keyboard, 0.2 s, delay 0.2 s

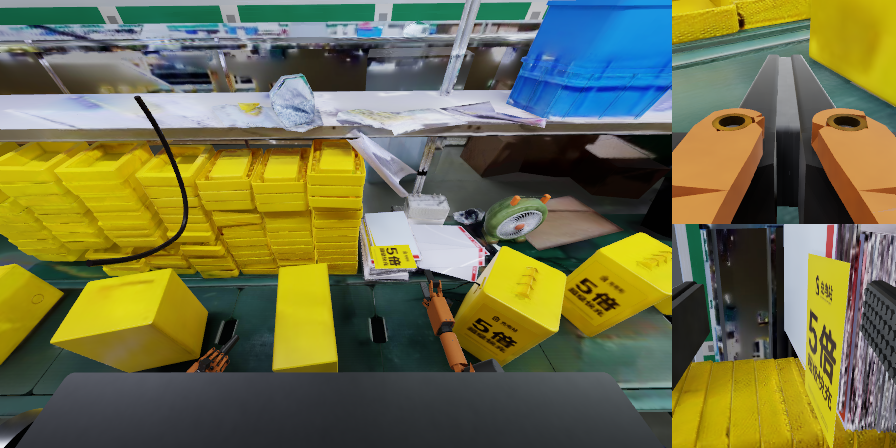R 316 717 445, 1 14 99, 1 99 -14, 60. L -352 826 272, 43 21 88, 90 1 -44, 0. Base. Camera 921, -1 70 71, 100 1 0

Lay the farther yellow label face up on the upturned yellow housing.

R> d2 s1 i1 z2
